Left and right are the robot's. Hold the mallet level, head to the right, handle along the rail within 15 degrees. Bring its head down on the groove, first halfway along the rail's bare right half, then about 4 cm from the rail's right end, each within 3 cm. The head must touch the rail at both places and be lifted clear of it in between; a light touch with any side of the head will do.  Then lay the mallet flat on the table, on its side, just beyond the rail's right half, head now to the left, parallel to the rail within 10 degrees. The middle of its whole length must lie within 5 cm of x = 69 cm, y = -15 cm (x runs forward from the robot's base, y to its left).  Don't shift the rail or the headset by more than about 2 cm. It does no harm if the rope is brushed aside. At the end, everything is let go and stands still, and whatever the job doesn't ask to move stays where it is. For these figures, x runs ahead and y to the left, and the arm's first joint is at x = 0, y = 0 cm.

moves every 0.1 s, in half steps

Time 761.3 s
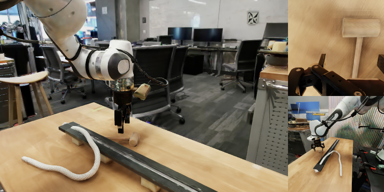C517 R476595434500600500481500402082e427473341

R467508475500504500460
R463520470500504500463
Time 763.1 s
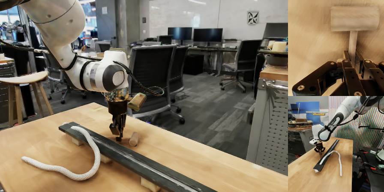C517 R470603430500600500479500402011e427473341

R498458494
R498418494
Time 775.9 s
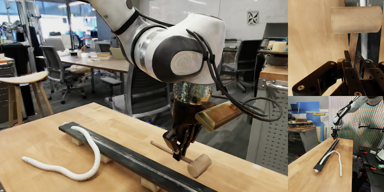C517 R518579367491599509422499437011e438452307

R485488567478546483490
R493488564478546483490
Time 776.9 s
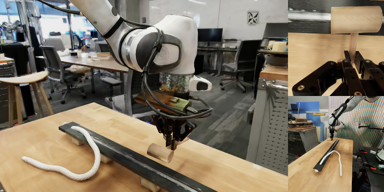C517 R515579376497600500422497562011e430453323

R510488502497660493490
R509490501496660495490
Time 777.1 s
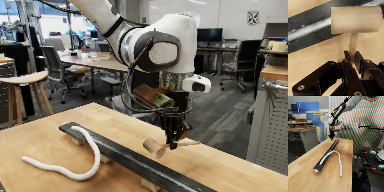C517 R516578377497600501461498592011e428453326

R507494497496660495490
R505496496496660495490
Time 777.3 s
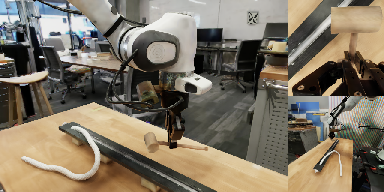C517 R516578378498600502500498600011e426453328

R499504518494628492490
R494508542493594488490
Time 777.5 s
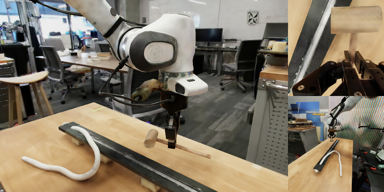C517 R516579378499600501532500595011e424453331

R490514563491568484490
R494520577490558482490
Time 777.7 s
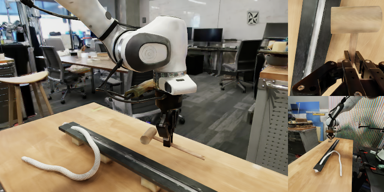C517 R513580383501600498547501588011e421455335

R505542572490546481490
R513562562490538481490
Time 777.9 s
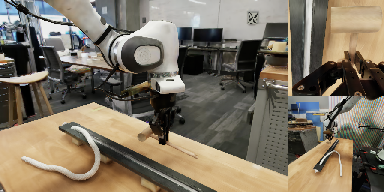C517 R511582389503600496556502583011e419458339

R521562543490528482490
R527566523493520483490
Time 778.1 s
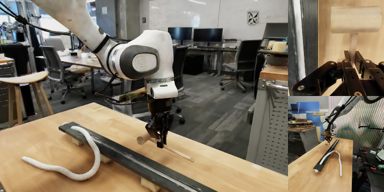C517 R510588392505600493561502579011e419462342

R531560511494512485490
R531550506496508486490
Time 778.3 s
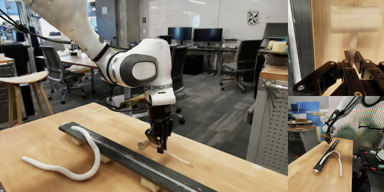C517 R510593392506599492563503578011e419466344

R528540505497506488490
R525530509498504490490
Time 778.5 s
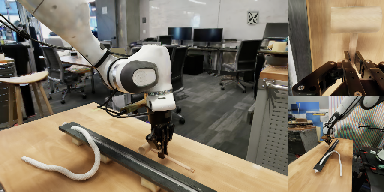C517 R511597391507599491563503578011e420469345

R522516510498504490490
R520512511501504491490
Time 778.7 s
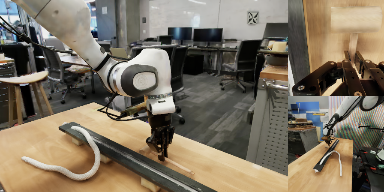C517 R511599392507599490563503578011e420471345

R520508511501504491490
R519510509501504491490
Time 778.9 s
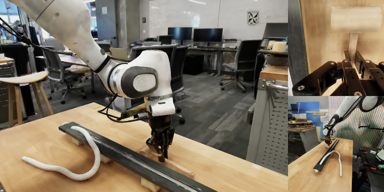C517 R511601392508599490563503578011e420472346

R519512509501504491490
R519514509501504491490
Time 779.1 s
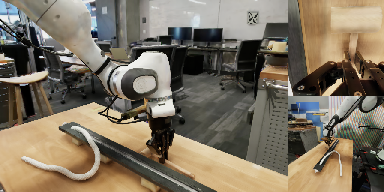C517 R511602392508599490563503578011e421473346

R517512510501504491490
R517504510501504491490
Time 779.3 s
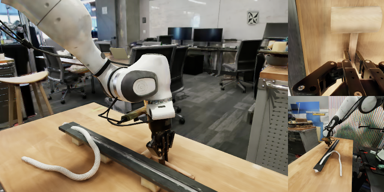C517 R512603391508599490563503577011e421474346

R517498510501504491490
R515498511501504491490
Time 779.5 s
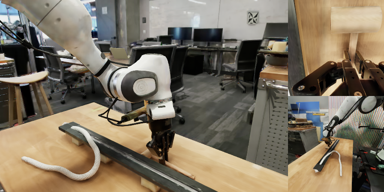C517 R512603392509599490563503577011e421474346

R515498509501504491490
R515498509501504493490
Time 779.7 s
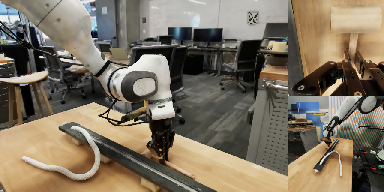C517 R512603392510599490564502577011e421474346

R514498507499502494490
R510498504
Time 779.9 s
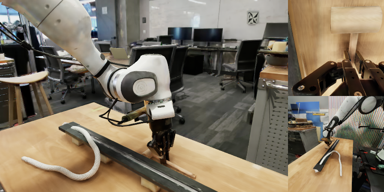C517 R513603393511599490564501577011e420475347

R507498501
hold
